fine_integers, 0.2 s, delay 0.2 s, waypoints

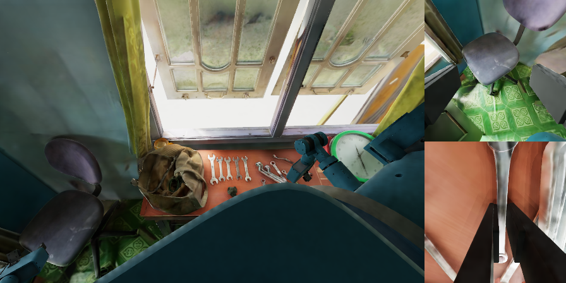R 241 -622 14, 1 0 -100, -12 99 0, 9. L 531 429 68, 73 3 -68, 3 -100 -2, 72. Base. Head -33 50. Camera 53 -34 874, 54 -34 -77, -54 -84 0
24131,-62169,1365,-1820,31305,-38,859,53100,42949,6755,-28534,-279,-12404,7200,0,0,0,-5750,8707

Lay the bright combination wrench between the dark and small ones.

23353,-61659,5365,-1648,31365,-112,0,53115,42922,6787,-28534,-270,-12407,7200,-22,-7,-10,-5738,8709
